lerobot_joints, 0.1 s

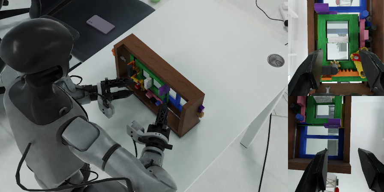R joints -22 -90 72 -37 -21 23 -47, 253 -154 162, 87 49 -10, 8 5 100, 46. L joints -59 45 -110 -26 5 59 58, 274 8 106, 82 -58 0, 1 1 -100, 56. Camera -168 -475 1054, 40 38 -84, 69 -72 0
{"right_j1.pos": -21.8, "right_j2.pos": -89.9, "right_j3.pos": 71.9, "right_j4.pos": -37.2, "right_j5.pos": -20.9, "right_j6.pos": 22.5, "right_j7.pos": -47.5, "right_grip.pos": 57, "left_j1.pos": -58.8, "left_j2.pos": 45.2, "left_j3.pos": -109.9, "left_j4.pos": -26.0, "left_j5.pos": 5.5, "left_j6.pos": 58.6, "left_j7.pos": 57.8, "left_grip.pos": 70}

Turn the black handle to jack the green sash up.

{"right_j1.pos": -21.4, "right_j2.pos": -102.7, "right_j3.pos": 68.3, "right_j4.pos": -45.7, "right_j5.pos": -5.1, "right_j6.pos": 20.8, "right_j7.pos": -47.5, "right_grip.pos": 58, "left_j1.pos": -53.9, "left_j2.pos": 44.2, "left_j3.pos": -107.4, "left_j4.pos": -25.4, "left_j5.pos": 3.5, "left_j6.pos": 53.9, "left_j7.pos": 59.7, "left_grip.pos": 27}
